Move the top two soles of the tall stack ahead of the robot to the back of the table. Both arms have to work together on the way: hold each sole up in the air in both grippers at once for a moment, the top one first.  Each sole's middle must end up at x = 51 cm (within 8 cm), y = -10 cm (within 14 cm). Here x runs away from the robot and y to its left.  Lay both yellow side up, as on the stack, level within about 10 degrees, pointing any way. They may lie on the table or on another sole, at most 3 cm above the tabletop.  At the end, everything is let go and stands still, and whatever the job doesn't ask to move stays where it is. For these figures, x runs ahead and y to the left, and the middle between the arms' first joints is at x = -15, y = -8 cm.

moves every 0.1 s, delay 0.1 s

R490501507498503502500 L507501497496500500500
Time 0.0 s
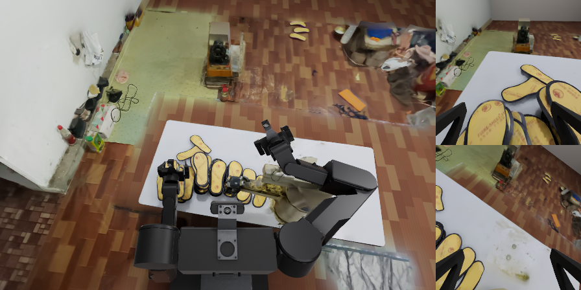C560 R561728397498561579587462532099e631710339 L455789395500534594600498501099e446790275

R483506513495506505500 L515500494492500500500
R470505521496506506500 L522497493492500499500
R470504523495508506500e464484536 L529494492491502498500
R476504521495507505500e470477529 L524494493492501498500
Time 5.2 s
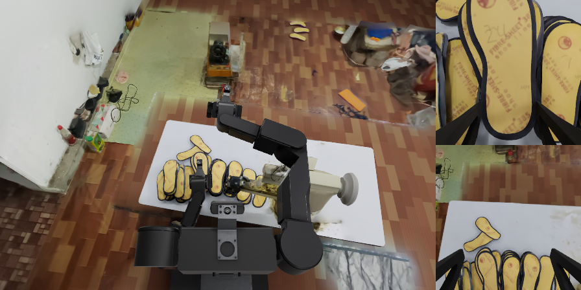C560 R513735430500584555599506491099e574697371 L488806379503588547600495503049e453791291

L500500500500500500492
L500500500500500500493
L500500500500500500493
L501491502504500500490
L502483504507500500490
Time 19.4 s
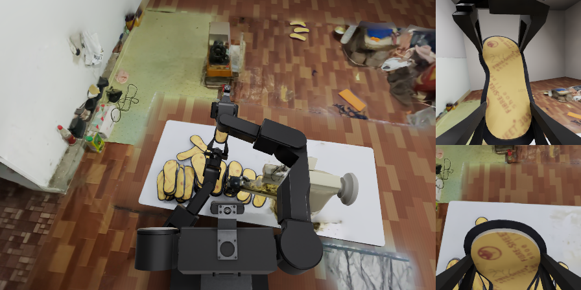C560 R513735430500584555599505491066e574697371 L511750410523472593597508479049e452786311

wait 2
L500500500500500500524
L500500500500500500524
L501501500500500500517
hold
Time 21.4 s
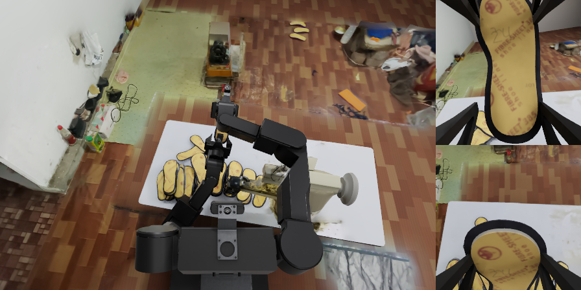C560 R514735430501584555599505490066e574696371 L510752410513529595598508484070e457782321

L501492500492498501500
L501495500496499501500e497492513
L501494501e494494509
hold
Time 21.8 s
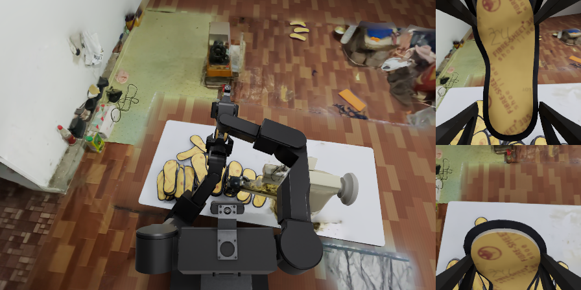C560 R514735430501584555599505490066e574696371 L511749410511535593599508486070e459780325

L498503500
L498503500
L498503500
L499502499
hold
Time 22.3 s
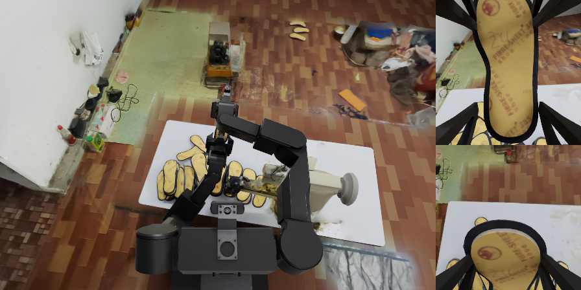C560 R514735430501584555599505490066e574696371 L510750410510535593599508486070e458779326

hold
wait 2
L500500500500500500470
L500500500500500500470
L500501500500500500483
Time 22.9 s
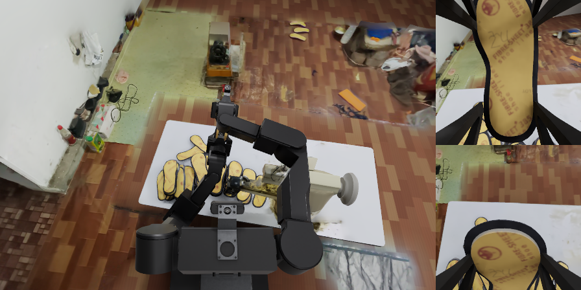C560 R513735430501584554599505490066e574696371 L511750410511535593598509485049e458779326

L498500501500499500493
L498500501500499500493
L499500501500500500493
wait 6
L500501500500500500514
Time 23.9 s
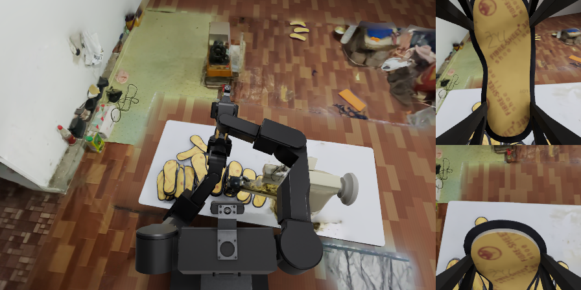C560 R513735430501584554599505490066e574696371 L511750410511535593598509485049e458779326

L500501500500500500511
L500500500500500500507
hold
hold
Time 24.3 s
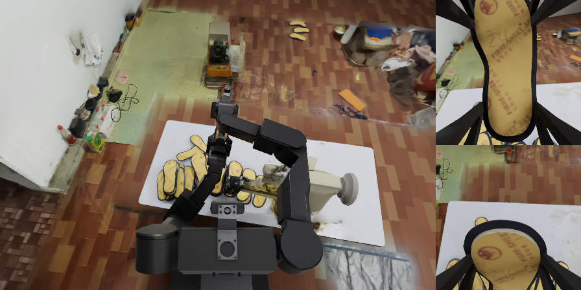C560 R513735430501584555599505490066e574696371 L510750410511535593598509485059e458779326

hold
L501502500
L501504500
L501504500
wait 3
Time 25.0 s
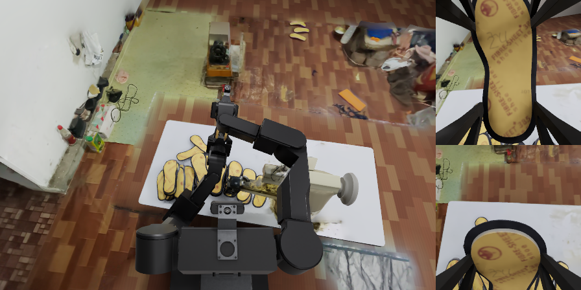C560 R513735430501584555599505490066e574696371 L510749410511534593598509485059e458779326

L501501500499500499482
L501501500499500500482
L500500500500500500491e497498503
L500500500500500500493
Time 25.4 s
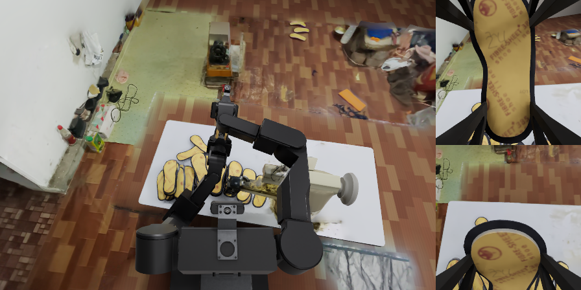C560 R513735430501584554599505491066e574696371 L511750410511535593599508485049e457779326

L498501501500500500493
L498501501500500500493
hold
hold
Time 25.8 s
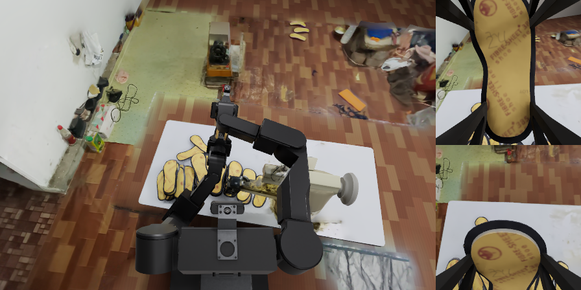C560 R513735430501584554599505491066e574696371 L511750410512534593599508485049e457779326

hold
hold
hold
hold
L500501500500500501520
